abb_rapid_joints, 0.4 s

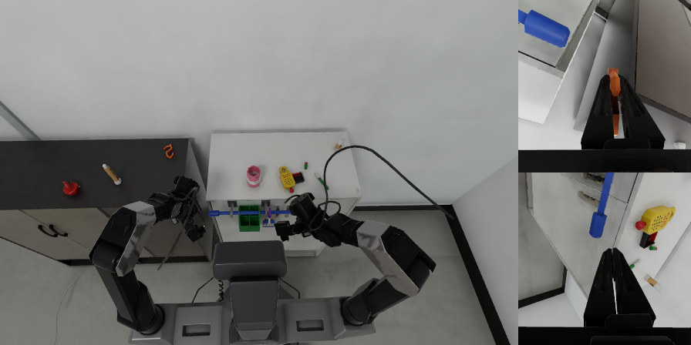R joints 40 92 -46 9 -18 -72, 279 -160 79, 57 14 -81, 78 23 58, 4. L joints -23 106 -57 20 6 130, 319 214 26, 33 -3 -94, -44 88 -18, 9. Camera -81 -7 958, 52 -3 -86, -4 -100 1
T_ROB_R: MoveAbsJ [40.0,92.3,-46.4,8.9,-17.7,-71.6], vmax, fine, tool0;
T_ROB_R: g_MoveTo 4.3;
T_ROB_L: MoveAbsJ [-23.4,105.8,-57.4,20.3,6.1,130.0], vmax, fine, tool0;
T_ROB_L: g_MoveTo 8.9;

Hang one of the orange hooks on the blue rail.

T_ROB_R: MoveAbsJ [39.8,92.3,-47.0,9.4,-17.8,-71.7], vmax, fine, tool0;
T_ROB_R: g_MoveTo 3.2;
T_ROB_L: MoveAbsJ [-34.7,103.0,-38.8,-4.7,13.9,136.3], vmax, fine, tool0;
T_ROB_L: g_MoveTo 0.0;
